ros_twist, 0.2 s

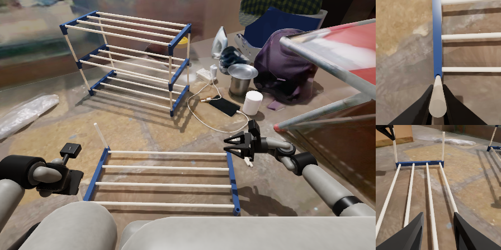R 484 -87 208, 16 97 -20, 99 -16 1, 34. L 343 421 184, 35 12 -93, -5 -99 -14, 10. Base. Camera 65 60 747, 69 -1 -72, 0 -100 1

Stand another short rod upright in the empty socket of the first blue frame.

right_twist: {linear: {x: 0.000, y: 0.000, z: 0.000}, angular: {x: 0.00, y: 0.00, z: 0.00}}
right_gripper: {position: 0.034}
left_twist: {linear: {x: 0.000, y: 0.011, z: -0.022}, angular: {x: 0.05, y: -0.01, z: 0.02}}
left_gripper: {position: 0.000}
cmd_vel: {linear: {x: 0.000, y: 0.000}, angular: {z: 0.00}}
